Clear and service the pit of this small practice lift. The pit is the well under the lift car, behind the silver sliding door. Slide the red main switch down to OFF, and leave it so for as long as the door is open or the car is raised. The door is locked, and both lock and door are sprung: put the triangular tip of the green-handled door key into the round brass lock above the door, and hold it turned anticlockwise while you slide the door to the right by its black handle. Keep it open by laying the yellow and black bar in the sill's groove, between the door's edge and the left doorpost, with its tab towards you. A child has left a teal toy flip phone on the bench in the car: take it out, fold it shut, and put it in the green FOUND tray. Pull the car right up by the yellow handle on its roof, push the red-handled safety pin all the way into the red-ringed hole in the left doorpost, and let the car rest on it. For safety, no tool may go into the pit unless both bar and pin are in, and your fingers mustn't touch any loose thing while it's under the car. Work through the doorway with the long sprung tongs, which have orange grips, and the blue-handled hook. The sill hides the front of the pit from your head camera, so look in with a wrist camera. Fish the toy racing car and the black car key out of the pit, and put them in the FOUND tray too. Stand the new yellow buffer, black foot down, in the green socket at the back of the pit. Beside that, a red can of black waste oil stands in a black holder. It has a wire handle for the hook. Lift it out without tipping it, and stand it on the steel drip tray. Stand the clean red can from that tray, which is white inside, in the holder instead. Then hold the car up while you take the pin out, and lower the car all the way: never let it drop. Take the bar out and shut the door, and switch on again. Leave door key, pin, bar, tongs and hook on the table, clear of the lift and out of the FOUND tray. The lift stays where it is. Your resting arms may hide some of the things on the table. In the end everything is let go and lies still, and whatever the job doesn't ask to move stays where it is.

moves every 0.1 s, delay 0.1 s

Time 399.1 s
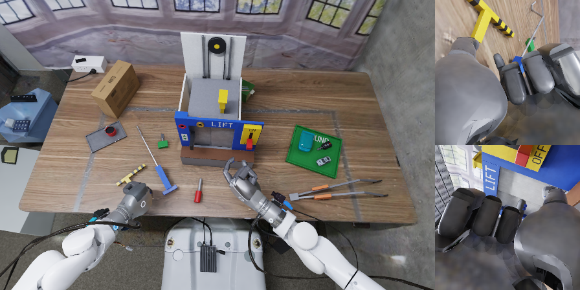C564 R522679325501507600587549496033e611644207 L431706304450563560577499564032e384622188

R512506505499502498500
R508506504
R506506503
R507507502
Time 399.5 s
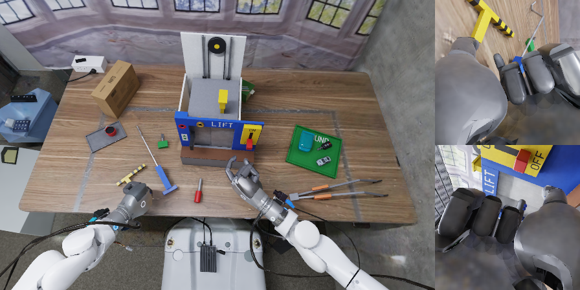C564 R523679326502507600587548495033e612644207 L431706304450563560577499564032e384622188

R507507502
R507507502
R505505502
R503503501
